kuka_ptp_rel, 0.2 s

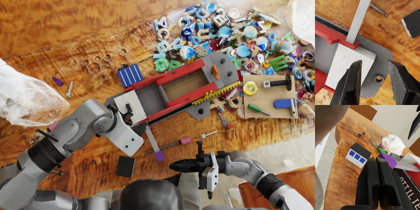R joints -15 -85 44 -26 33 -54 32, 125 -45 95, -8 100 -1, 85 7 52, 0. L joints -160 73 -129 -19 -54 3 -74, 212 82 142, 0 -27 -96, -76 62 -18, 29. Camera 117 -2 846, 23 1 -97, 4 -100 0

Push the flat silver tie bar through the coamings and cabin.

R: PTP_REL {A1 -0.06, A2 -0.03, A3 0.06, A4 -0.02, A5 -0.01, A6 -0.02, A7 -0.05}
L: PTP_REL {A1 0.67, A2 0.00, A3 0.75, A4 0.10, A5 0.22, A6 0.30, A7 -0.32}
L: GRIP(28.6)
